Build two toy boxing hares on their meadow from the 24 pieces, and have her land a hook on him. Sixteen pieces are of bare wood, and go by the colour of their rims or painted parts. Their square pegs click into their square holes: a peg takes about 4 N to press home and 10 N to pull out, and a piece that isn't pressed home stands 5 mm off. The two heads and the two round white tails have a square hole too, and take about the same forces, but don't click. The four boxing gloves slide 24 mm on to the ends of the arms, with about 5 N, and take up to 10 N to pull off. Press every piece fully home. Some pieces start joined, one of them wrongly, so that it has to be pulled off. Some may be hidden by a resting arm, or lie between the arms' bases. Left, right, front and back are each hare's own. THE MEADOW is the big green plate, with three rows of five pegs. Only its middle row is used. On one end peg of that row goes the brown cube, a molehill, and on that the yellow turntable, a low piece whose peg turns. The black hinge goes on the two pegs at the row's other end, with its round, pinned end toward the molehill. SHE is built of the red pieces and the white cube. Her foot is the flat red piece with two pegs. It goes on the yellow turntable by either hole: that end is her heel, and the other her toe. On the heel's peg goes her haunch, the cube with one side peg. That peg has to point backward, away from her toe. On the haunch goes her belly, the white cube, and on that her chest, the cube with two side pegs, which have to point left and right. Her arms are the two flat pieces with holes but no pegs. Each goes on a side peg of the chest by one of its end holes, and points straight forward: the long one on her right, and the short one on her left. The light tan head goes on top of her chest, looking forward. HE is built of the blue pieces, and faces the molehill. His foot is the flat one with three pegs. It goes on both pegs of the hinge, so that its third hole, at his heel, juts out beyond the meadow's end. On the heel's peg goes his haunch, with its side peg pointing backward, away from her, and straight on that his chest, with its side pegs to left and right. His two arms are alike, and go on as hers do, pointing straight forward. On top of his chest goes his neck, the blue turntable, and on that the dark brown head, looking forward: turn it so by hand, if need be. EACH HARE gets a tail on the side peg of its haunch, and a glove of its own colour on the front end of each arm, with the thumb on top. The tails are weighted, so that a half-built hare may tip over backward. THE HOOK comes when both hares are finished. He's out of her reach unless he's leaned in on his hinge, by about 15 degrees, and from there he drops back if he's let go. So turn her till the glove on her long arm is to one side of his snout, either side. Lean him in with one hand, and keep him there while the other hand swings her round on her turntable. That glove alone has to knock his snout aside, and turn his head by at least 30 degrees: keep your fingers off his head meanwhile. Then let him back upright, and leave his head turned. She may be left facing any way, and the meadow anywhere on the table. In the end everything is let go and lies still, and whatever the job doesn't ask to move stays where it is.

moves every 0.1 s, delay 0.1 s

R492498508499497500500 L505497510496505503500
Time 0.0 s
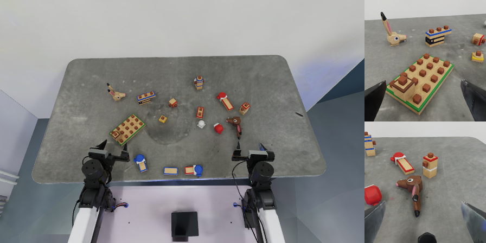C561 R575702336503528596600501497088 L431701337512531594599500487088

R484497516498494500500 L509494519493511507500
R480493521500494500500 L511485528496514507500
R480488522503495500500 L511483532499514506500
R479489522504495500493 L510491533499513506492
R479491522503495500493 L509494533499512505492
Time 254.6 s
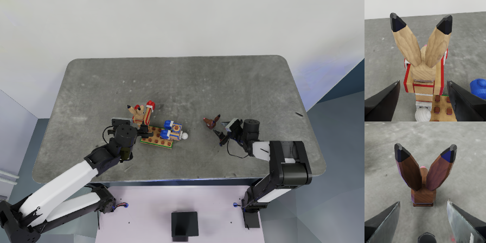C561 R545718363437550559569500573055 L457675349507549587600501492055

R489508510
R490509513
R493506512
R495505511
R496504509
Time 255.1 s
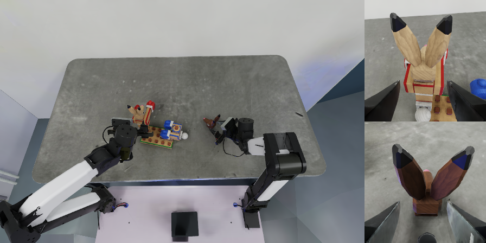C561 R541722366436550558567500574055 L457675349507549587600501492055

R497504508
R498503506
R498503506
R497504507
R498503506
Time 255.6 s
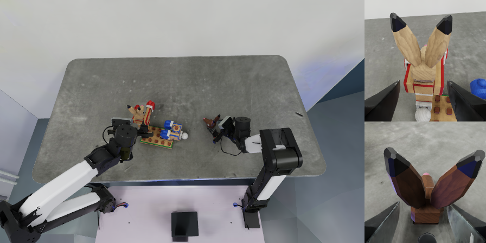C561 R539723368436550558567500574055 L457675349507549587600501492055

R500502504500501500491
R501501503500501500491
R501501502499501500460
R501500502499501500460
R502501501499501500467
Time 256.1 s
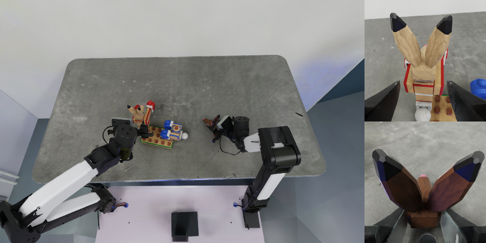C561 R538724369436550558567500574034 L457675349507549587600501492055

R502501501500501500467
R502501501500501500467
hold
hold
hold
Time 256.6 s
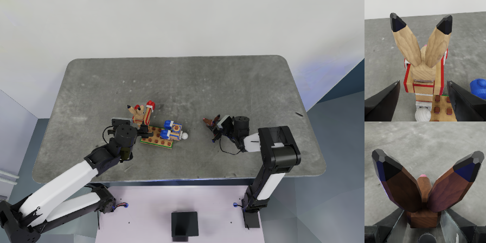C561 R538724370436550559568500574034 L457675349507549587600501492055

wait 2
R500490500 L498509496500501500500
R500480499 L496518491499502500500
R497467499 L495523488499503500500
R494462499500498501490 L496522487499504500500
R493472498 L498515491499503500500
R485477493499495500490 L498513492
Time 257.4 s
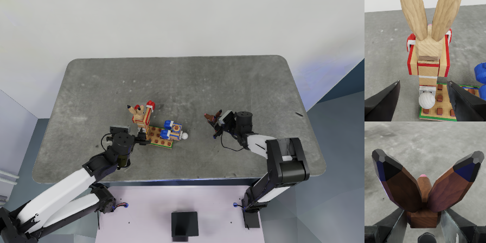C561 R538712370437550560569499573034 L454683345509550586599500490055

R477475488499492500490 L497514491500503500500
R473469488500490501490 L496516489
R481479492500493501490 L499510493
R480480490500492501490 L499510495499502500500
R476475488500491500490 L498514494
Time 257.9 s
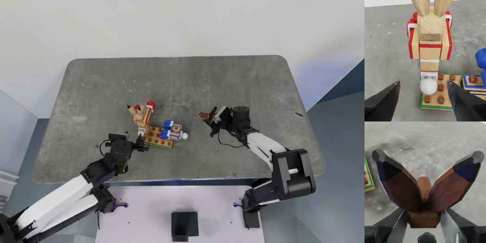C561 R531703367432550554563501578034 L453688341511550586599500487055

R471468487501489501490 L498517493499503500500
R480479490501492501490 L499511496
R480480488501492501490 L502508502
R476474487501491500490 L504508507
R472467486502490501490 L506510509500502500500
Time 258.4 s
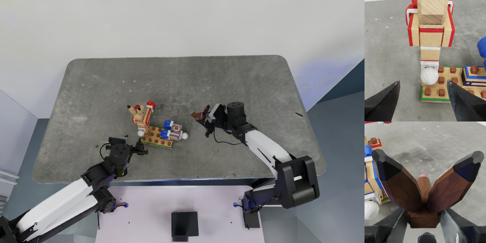C561 R521693361426551545553502585034 L452693339513551585599500485055

R482478490501493500490 L505506506
R481480489500493500490 L505504507
R476475487500491500490 L504505508500502500500
R475473487501490501490 L504505508
R477478486501491501490 L505505508
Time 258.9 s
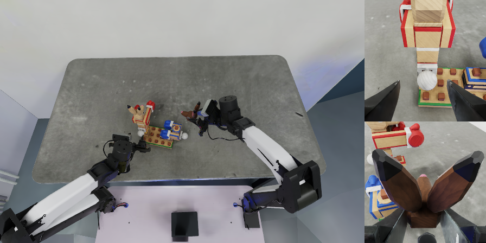C561 R510681357422551536542501591034 L454696343514552585599500484055

R475483484501490501490 L505505509
R473486485501490501490 L504504508
R474489486501490501490 L504503508
R477494487501491501490 L503504507500502500500
R480497488501492501490 L503503507
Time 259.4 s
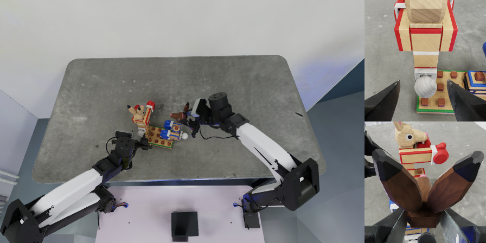C561 R500677351418551526531501595034 L455699347514552584599500483055

R485501491501494501490 L503503507
R490502494501495502490 L504503508
R494504497502496502490 L503501506
R496505497502497502490 L502499503
R496503497502497502490 L501498501
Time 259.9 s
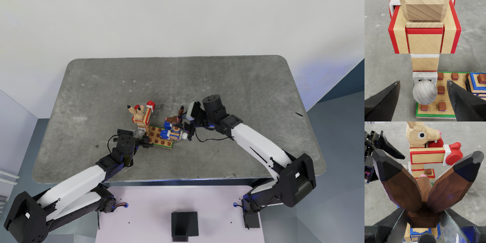C561 R496680349417552522526501597034 L456700350515553584598500483055

R496502497501497502490
R496503497501498502490
R497503497501498502490
R497501498501498502490
R497498498501498501490
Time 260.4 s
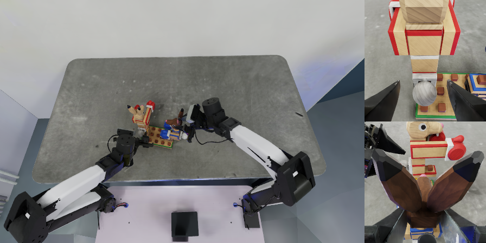C561 R496684348417551521526501597034 L456700350515552584598500482055

R497496498501498501490
R497496498501498501490
R497496498
R497495498
R497496498
R498497498
R499498499
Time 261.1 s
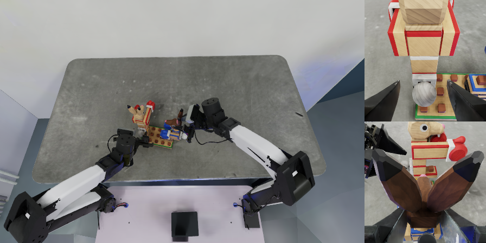C561 R495684348416551521525501597034 L456700350516552584598500482055

hold
hold
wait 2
R500502500501499501490
R500505500
R501506500
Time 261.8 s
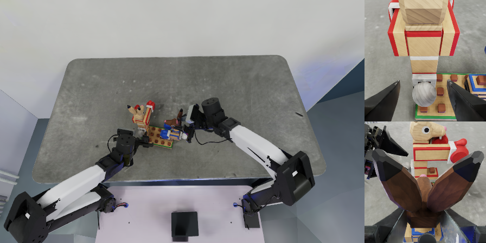C561 R495683348416550520523500597034 L456700350516552584598500482055

R501506501
R501506501
R501506501
R501507501
R501508501
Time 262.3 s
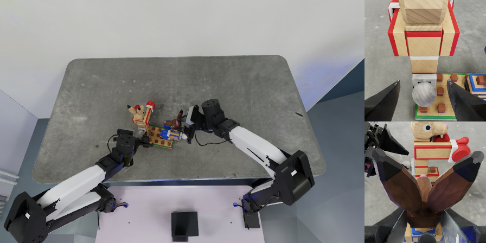C561 R495685348415549520523500597034 L456700350516552584598500482055

R501507501
R502504501
R502504501
R502505501
R502505501
R501504501
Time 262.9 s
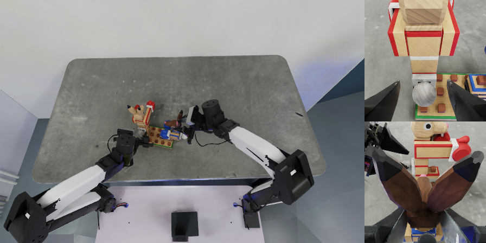C561 R495685348415549520523500597034 L456700350516552584598500482055

R501504501
R501504501
R501504501
R501504501
R501504500
R502504500
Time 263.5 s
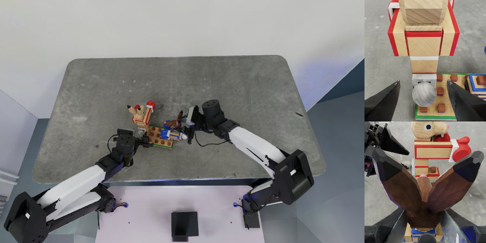C561 R495685348415548520522500597034 L456700350516552584598500482055

R502504500
R501503500
R501503501
R502503500
R502503500
R501503501
R501502501
R501502501
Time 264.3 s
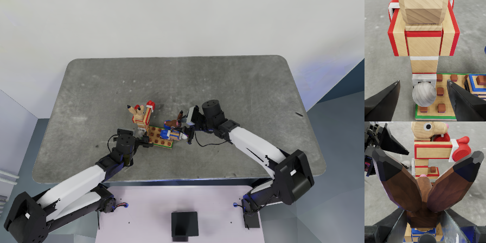C561 R495685348415548520523500597034 L456700350516552584598500482055

hold
R498494499
R499494500
R499494500
R500506498501498500490
R502517497500498499490
R503520497
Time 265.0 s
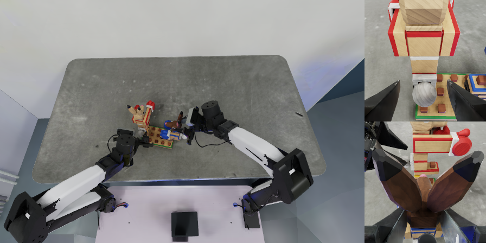C561 R495688348415549520523500597034 L456700350516552584598500482055

R503521497497500497490
R503522497496501495490
R503522497496501495490
R503522497496501494490
R501507499498501496490
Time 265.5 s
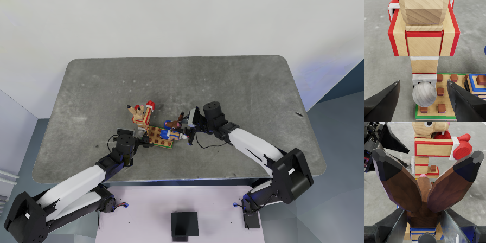C561 R495688348413546520521498598034 L456700350516552584598500482055

R499493501501500498490
R499496500
hold
hold
hold
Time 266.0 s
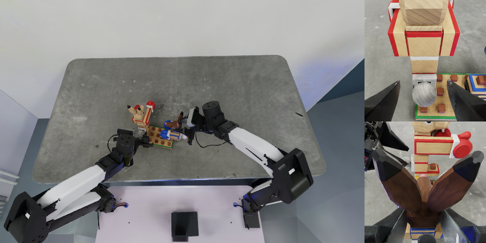C561 R495688348415548520522498598034 L456700350516552584598500482055

hold
hold
R500499499500500500523
R500499499499500500523
R500499499499500501518
R499498500
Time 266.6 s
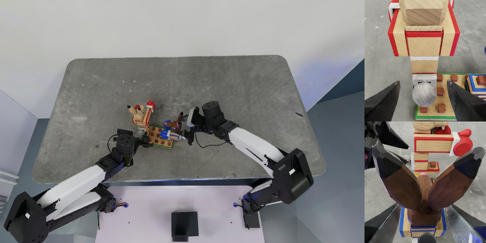C561 R495688348415550520522499598054 L456700350516552584598500482055

R507497498
R516498495
R524499493
R527500491
R525503491500498501500
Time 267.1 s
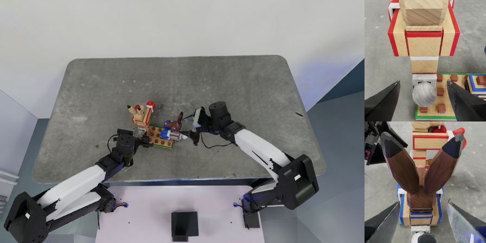C561 R502687347415548521523498597055 L456700350516552584598500482055

R521507492500498503500
R509512496500498507515
R497514499501498510515
R492512501502498510515
R493508502502499509508
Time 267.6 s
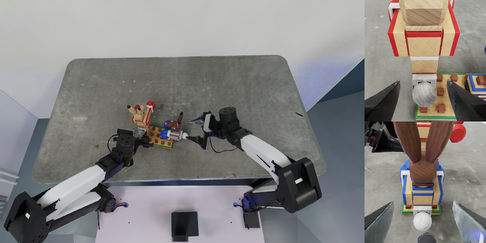C561 R508691345412542520522500598069 L456700350516552584598500482055

R495506502502499508510
R496506501501499507507
R497503500500500504500
R497503500500500504500
R497505499500499504500
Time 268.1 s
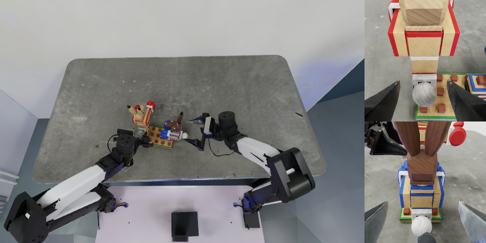C561 R506695346407532520521499598082 L456700350516552584598500482055

R497507498500499504500
R497506499500499505500
R497505499500499505500
R498502498500499503500
hold
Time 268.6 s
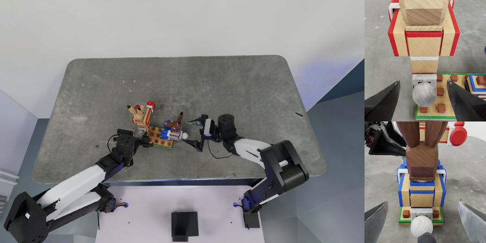C561 R505698346406526520520499598082 L456700350516552584598500482055

R500501498
R500502498
R500502498
hold
hold
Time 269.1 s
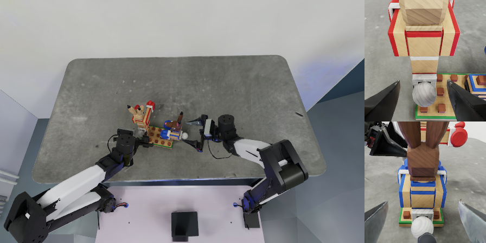C561 R505698346405526519520500598082 L456700350516552584598500482055

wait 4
R489503502 L502505510
R478505505 L504511519
R476504507 L506510522
R479502508 L507505521503501499500
R485502507 L506502516503501499500
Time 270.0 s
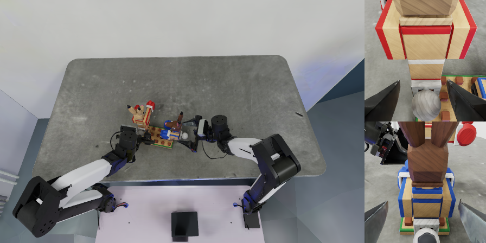C561 R498701346405526518519501598082 L457705356515553583598500482055

R489501506 L504500511
R494500504501502500494 L503498507502501500489
R497499503501502500494 L502498504501501500489
R499499503501501500460 L502498502500500500460
R500499502500501500460 L501498501500500500460
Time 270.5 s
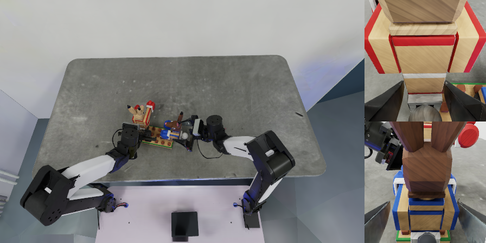C561 R494701348405526519520500598070 L458706359515552584598500482038

R500499501500500500460 L500500500500500500469
R500500500500500500460 L500500500500500500470
R500499500500500500460 L500499500500500500470
hold
L500500500500504500490
L501500500500507500490
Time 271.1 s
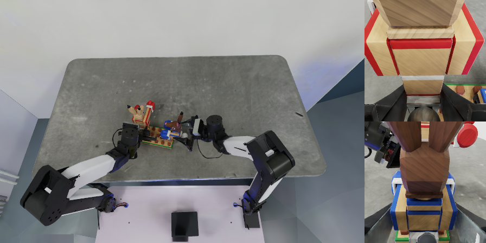C561 R494701348405526519520500598063 L458706359516552584598500481031

L502499499501513500490
L503499499501518500490
L503500499501521501490
L503499499501521501490
L503499499501521501490
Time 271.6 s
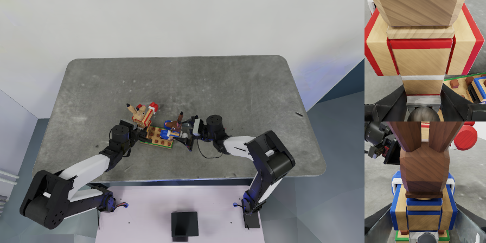C561 R494701348405526519520500598063 L459706359536552578591500458031

L503500499501521501490
L503500498501521500490
L503500498500521500490
R499499501500500498490 L503500498500517501490
R498498501500500496490 L502500498501513501490
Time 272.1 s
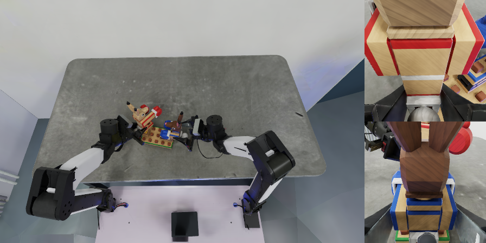C561 R494701348406526519520501598063 L459706359558552563573500432031

R496496501499500494490 L501500499501507500490
R494495501499500492490 L502500499500504500490
R493495502499500491490
R494496502498500491490
R494497501498500491490
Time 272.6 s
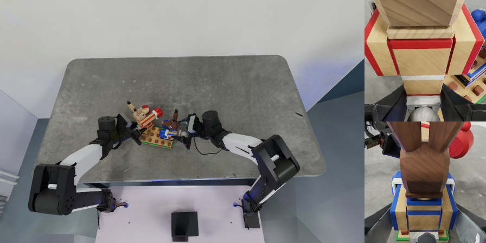C561 R492699349409538519520501598063 L459706359563552558568500426031

R494497501499500491490
R496498501499500494490
R497499501499500495490
R496498501500500495490
R497499500500500497490
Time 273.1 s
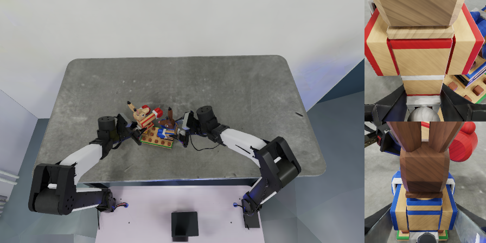C561 R490698349414548518521501598063 L459706359563552558567500426031

hold
hold
hold
L501500499500503500490
L501500499500506500490
L501500499500512500490
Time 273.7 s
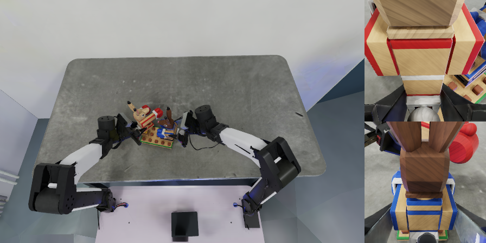C561 R490698349415549518521501598063 L459706359564552556566500425031

L501500498500516500490
L501500497501517500490
L501500497501517500490
L501500497501518500490
L501500497501518500490
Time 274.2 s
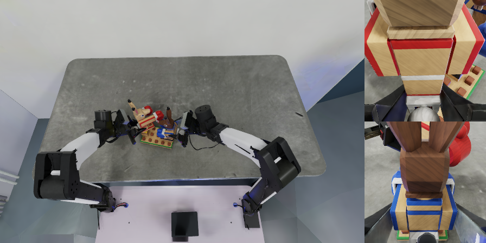C561 R490698349415549518521501598063 L460706358576552539546499411031

L501500496502518501490
L501500495502519501490
L502501494503520501490
L501500494502519500490
L501500495502519500490
